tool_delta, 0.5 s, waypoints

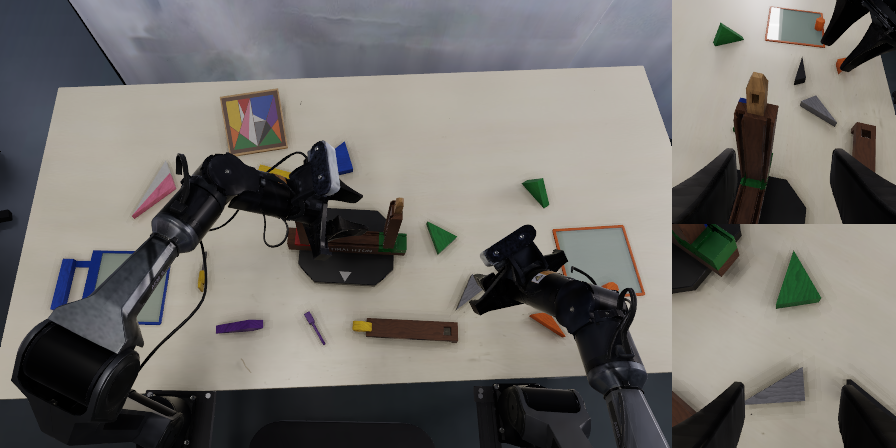R 257 757 215, -22 87 44, 86 -4 50, 49. L 24 658 281, 82 56 6, 12 -8 -99, 48. Camera 907, -1 93 37, 100 1 0

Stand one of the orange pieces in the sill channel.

R397574520507453463501 L438571402542496441501
